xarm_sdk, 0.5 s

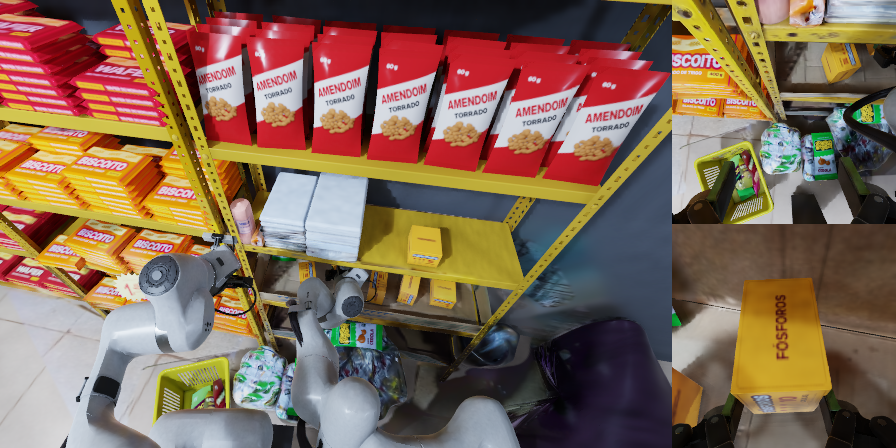R 628 57 89, 79 13 -60, 17 -99 0, 67. L 351 360 404, 49 0 -87, -1 -100 -1, 90. Camera -62 54 1146, 66 3 -75, 8 -100 3
right.set_servo_cartesian([628.4, 56.8, 88.6, 179.7, -53.1, 10.0])
right.set_gripper_position(629)
left.set_servo_cartesian([350.9, 360.4, 403.7, -179.6, -29.2, -0.6])
left.set_gripper_position(845)

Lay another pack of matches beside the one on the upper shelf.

right.set_servo_cartesian([602.5, 51.8, 98.9, 183.9, -53.6, 5.0])
right.set_gripper_position(255)
left.set_servo_cartesian([350.7, 360.7, 403.6, -179.6, -29.1, -0.6])
